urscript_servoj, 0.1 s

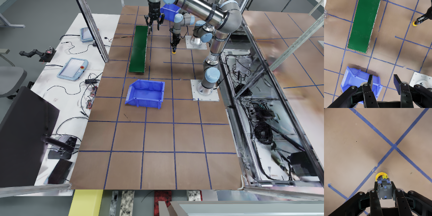R joints 107 -100 139 -130 -91 65, 281 -150 84, 0 0 -100, -74 -67 0, 30. L joints -98 -95 -66 -109 90 65, 487 177 466, 0 0 -100, -95 -32 0, 50. Camera 446 1133 1019, -3 -48 -88, -100 -1 4
servoj([1.8680, -1.7422, 2.4188, -2.2609, -1.5888, 1.1309]) # right
rq_move(168) # right
servoj([-1.7068, -1.6519, -1.1506, -1.8966, 1.5765, 1.1349]) # left
rq_move(108) # left

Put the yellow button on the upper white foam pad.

servoj([1.8704, -1.7801, 2.3896, -2.1977, -1.5911, 1.1317]) # right
rq_move(255) # right
rq_move(107) # left
